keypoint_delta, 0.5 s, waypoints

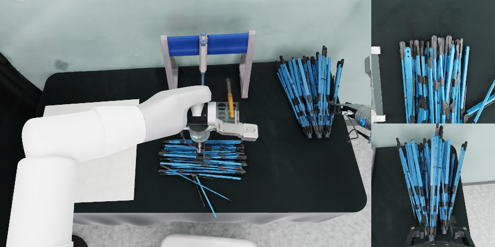R 398 694 366, 4 77 64, 100 2 -9, 40. L -21 799 274, 0 100 -3, -5 -3 -100, 34. Camera 876, -8 90 42, 100 9 0

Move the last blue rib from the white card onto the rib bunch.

R500500500504500500496500500 L492454498498500466501501537
